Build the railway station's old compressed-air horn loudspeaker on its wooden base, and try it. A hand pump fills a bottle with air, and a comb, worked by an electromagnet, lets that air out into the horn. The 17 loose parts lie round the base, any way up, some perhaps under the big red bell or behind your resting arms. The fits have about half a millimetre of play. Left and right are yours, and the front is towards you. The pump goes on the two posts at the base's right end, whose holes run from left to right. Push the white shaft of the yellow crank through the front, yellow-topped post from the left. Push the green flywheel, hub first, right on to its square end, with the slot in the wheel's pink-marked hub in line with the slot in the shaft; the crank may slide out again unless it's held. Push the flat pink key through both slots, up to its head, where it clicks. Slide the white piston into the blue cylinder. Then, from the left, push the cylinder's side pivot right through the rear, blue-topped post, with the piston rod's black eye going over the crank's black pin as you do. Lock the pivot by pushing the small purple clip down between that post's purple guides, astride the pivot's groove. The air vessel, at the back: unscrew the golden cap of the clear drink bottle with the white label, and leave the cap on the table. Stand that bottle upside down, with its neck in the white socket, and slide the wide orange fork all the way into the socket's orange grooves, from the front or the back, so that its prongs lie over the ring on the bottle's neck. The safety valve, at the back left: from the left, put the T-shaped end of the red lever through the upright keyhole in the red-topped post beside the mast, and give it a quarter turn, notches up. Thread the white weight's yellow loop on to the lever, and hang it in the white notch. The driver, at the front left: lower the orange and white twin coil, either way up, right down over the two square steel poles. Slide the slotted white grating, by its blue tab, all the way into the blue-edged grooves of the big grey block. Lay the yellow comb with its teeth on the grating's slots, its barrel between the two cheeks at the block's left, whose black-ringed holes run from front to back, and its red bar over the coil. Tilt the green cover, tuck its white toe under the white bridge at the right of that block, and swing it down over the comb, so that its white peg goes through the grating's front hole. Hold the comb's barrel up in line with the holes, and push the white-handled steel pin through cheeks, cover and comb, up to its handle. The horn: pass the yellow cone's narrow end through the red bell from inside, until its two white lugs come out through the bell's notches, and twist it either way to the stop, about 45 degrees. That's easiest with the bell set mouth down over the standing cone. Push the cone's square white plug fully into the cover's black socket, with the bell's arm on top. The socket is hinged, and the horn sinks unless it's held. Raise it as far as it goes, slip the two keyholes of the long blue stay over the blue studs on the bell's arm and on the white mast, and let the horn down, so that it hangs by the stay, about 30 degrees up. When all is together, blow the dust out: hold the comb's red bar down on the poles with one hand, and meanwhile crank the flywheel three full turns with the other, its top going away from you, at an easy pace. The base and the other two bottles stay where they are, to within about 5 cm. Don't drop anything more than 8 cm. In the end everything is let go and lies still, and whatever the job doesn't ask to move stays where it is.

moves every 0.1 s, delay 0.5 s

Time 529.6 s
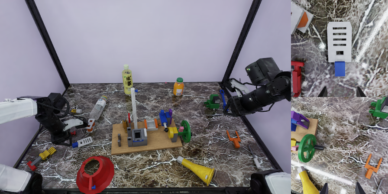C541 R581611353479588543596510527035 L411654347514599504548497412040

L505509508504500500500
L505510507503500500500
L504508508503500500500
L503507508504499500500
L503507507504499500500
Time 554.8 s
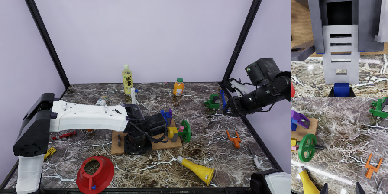C541 R581611353479588542596510527035 L491652333498599516600500509018

L500499493
L500499493501500498490
L500499492
L500499492
L500499493
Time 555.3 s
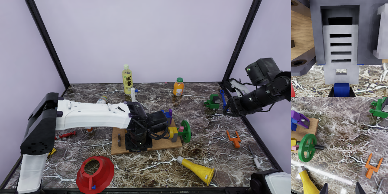C541 R581611353479588542596510527035 L491652336496599517599502511018

L500499493
L499499494
L499499494
L499499494
L499499495
L499499495
L499499495
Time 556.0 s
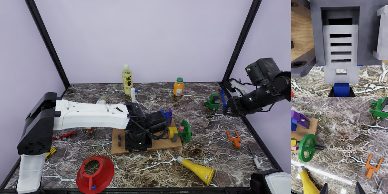C541 R581611353479588542596510527035 L491652336498598518599500512018

L499499495
L500499495
L500499495
L500499496
L500499496
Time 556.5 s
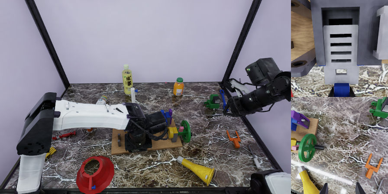C541 R581611353479588542596510527035 L491652336498598519599500512018

L500499497
L500499497
L500499497
L500499497
L500499497
L499499497
L499499497
L499499497
L499499498
L499499498
L499499498
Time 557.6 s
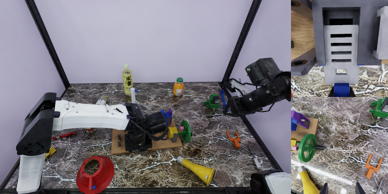C541 R581611353479588542596510527035 L491652336498598520599500513018

hold
L499500505
L499500507
L499501507
L499500507
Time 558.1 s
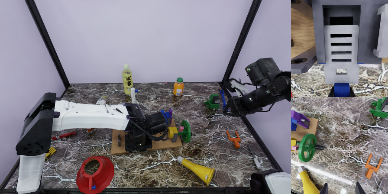C541 R581611353479588542596510527035 L491652335498598519599500513018

L499500507
L500500507
L499500509
L499500510
L499500511
L499500511
L500500511
L500500511
L500500511
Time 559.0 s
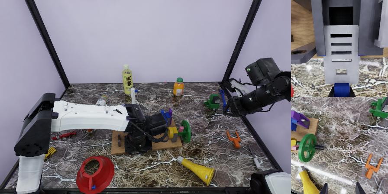C541 R581611353479588542596510527035 L491652334498598517599500511018

L500501510
L501501509
L501501509
L501501509
L501501509
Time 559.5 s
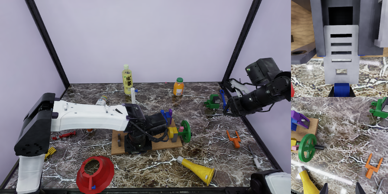C541 R581611353479588542596510527035 L491652334498599517599500511018

L501500508
L500501508503498500490
L500501507502498500490
L499501507502498501490
L500501507503498501490
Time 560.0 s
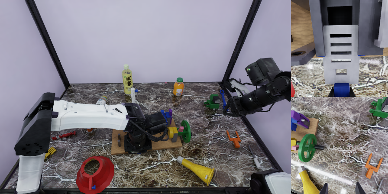C541 R581611353479588542596510527035 L491652334498599515600500510018

L500501507503498500490
L500501507503498500490
L500501507503498500490
L500501507503498500490
L500501507503498500490
L500500507503498500490
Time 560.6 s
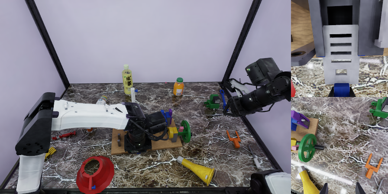C541 R581611353479588542596510527035 L491652334498599514600501510018

L500501507503498500490
L500501506503498500490
L500501506503498499490
L500501506503498498490
L500501506503498496490
L500501505502498496490
L500501505502499497490
L500501504502499499490
L501501503502499501490
L501500503501499502490
L501500503501499504490
L500500502501499504490
L500500502502500503490
L500500503503500501490
L499500505503499499490
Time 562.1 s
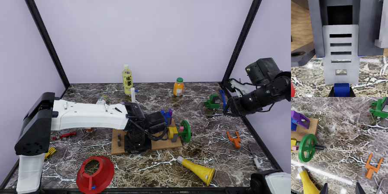C541 R581611353479588542596510527035 L491652334498599514600500510018

L499500504504499498490
L499500504504499498490
L499500504504500498490
L499500496
L499500493
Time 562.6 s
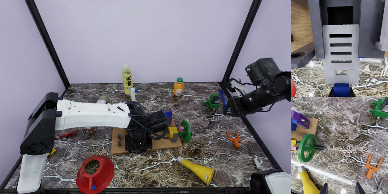C541 R581611353479588542596510527035 L491652334496599512599503511018

L499500493
L499500493
L499500493
L499500493
L499500494
L499499495
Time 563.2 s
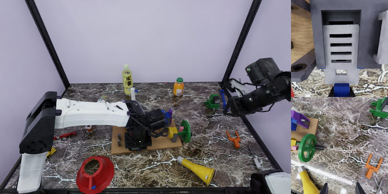C541 R581611353479588542596510527035 L491652337498599515599500512018

L499499496
L500499496
L500499496
L500499496
L500499496
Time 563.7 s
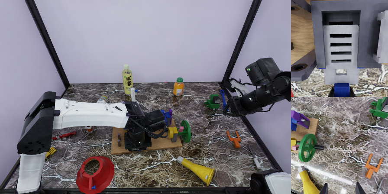C541 R581611353479588542596510527035 L491652337498598517599499512018

L500499496
L500499497
L500499497
L500499497
L500499497
L500499497
L500499499
L500499501
L499499504
L499499507
L499499508
L499499510498501501490
L499499511
L499499512
L499499513
L500500512
L500500512
L500500513
L500500513
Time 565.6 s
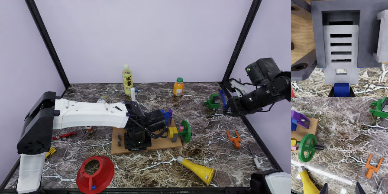C541 R581611353479588542596510527035 L491652337498599517599500511018

L500500512
L500500512
L500500511
L501500511503499499490
L502500510504499499490
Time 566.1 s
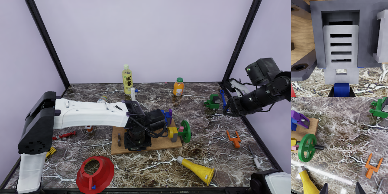C541 R581611353479588542596510527035 L491652337498599516599501510018

L503500509504499498490
L502500508504499499490
L502500507503499499490
L502500507503499499490
L502500507503499499490
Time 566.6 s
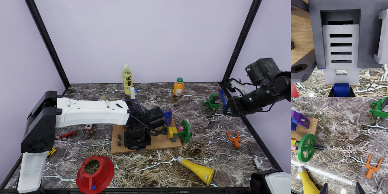C541 R581611353479588542596510527035 L490652338497599513600502509018

L502500507503499499490
L502500506503499499490
L502500505503499499490
L502500504503499499490
L502499495
L502499495
L502500495
L502500496
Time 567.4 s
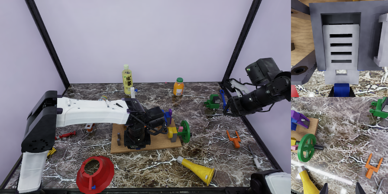C541 R581611353479588542596510527035 L490652340497599514599502510018

L501500496
L501500496
L501500496
L501499496
L501499496
L501499496
L501499496
L501499497
L501499498
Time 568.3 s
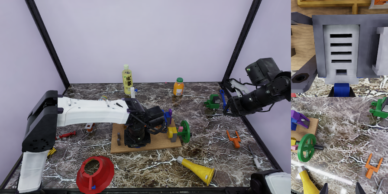C541 R581611353479588542596510527035 L490652341497599516599502511018

L501499500
L501499501
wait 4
L501499500498501499515
L501499500498501499515
L501499500498501499513
L498500496496501501500
L498501493496502501500
L498501493496501501500
L496503493496501502500
